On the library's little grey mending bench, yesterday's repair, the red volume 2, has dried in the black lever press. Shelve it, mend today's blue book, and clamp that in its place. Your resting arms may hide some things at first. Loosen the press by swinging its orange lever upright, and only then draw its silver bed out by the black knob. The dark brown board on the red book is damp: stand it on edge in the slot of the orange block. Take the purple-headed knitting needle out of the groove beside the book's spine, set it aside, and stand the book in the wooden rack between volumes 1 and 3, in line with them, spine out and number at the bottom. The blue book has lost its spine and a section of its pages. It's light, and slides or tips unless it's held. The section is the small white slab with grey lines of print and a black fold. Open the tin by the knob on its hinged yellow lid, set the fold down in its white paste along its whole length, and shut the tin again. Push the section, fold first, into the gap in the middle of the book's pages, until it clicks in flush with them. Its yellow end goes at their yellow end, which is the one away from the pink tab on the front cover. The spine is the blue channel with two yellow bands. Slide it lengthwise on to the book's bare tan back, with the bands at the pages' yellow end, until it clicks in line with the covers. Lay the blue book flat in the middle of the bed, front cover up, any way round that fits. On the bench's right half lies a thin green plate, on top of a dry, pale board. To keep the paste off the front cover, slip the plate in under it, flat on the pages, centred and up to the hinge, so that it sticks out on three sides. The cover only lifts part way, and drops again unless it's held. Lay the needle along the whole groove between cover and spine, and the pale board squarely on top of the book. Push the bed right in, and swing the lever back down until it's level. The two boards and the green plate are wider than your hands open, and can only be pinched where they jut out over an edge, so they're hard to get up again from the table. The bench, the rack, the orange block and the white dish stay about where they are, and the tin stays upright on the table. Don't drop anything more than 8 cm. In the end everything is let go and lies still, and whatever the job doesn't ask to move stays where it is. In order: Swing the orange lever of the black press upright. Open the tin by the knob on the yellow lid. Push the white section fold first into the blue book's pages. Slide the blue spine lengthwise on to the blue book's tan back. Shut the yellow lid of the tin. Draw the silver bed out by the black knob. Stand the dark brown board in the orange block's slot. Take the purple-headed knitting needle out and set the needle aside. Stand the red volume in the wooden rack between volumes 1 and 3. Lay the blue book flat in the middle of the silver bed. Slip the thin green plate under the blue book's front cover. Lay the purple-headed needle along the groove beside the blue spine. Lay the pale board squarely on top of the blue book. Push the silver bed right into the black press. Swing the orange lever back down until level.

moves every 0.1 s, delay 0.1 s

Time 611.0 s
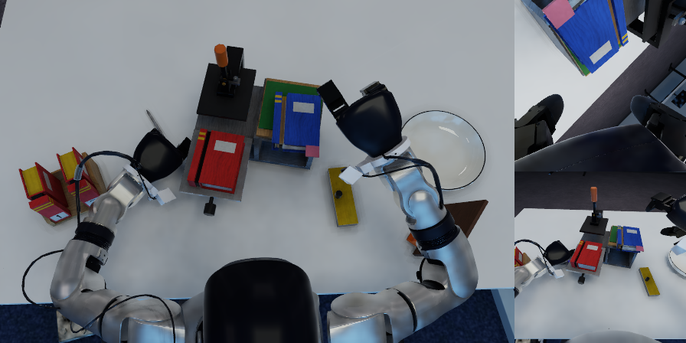C570 R531658336474570566427441535071e571670271 L452710339501587548585474545026e424678268

R459498502494490494513 L496499492497499502506
R473500502496494495509 L497500493497500501506
R474502501495495494517 L499494492498500500506
R469503500494494493516 L501488492499500500506
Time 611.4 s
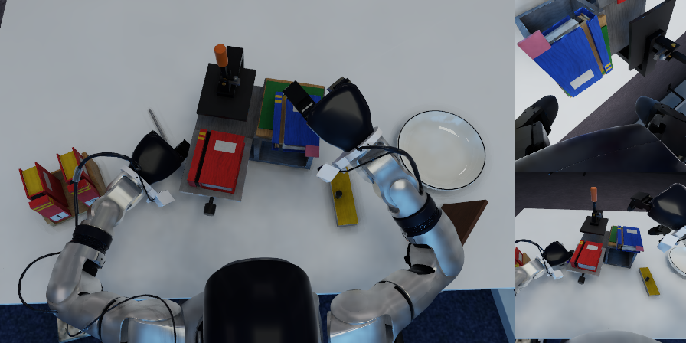C570 R520658335471576558421447531081e567669279 L451710337498589546585478547028e422677266

R460500499494492492513 L502483490500501500505
R475501500496495494509 L503486495501501499505
R476503498495495493507 L492489502503498502505
R471504496494494491506 L482491508505495505505
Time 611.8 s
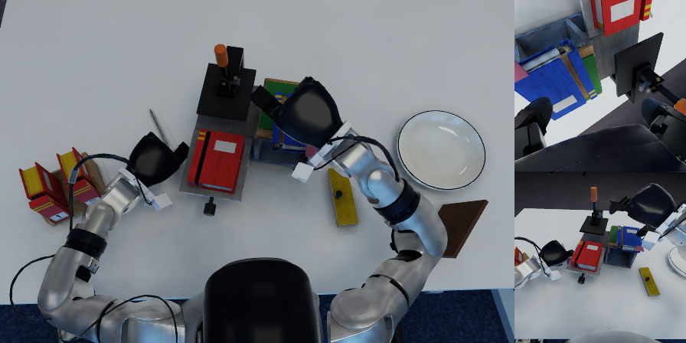C570 R509660334471583548415455528090e561668285 L450706334497589545586479547028e421675264

R464503494494492491505 L476491510505494507505
R465507492493494489505 L481492515503493505500
R466510491493494488505 L488493520501492503500
R469508491494495489505 L493496519500492502500
